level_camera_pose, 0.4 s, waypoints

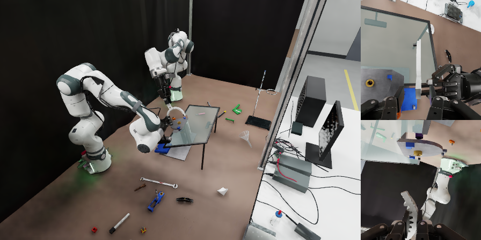R -84 797 1096, 31 11 94, -92 29 27, 14. L -79 701 1144, 32 82 -48, -36 -36 -86, 43. Camera 1122, 0 60 80, 100 0 0
R479699524531511594408529527014 L480675536532582452464464414043

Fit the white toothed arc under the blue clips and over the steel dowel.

R479699524531511594408529527000 L480675535531582453464464414043
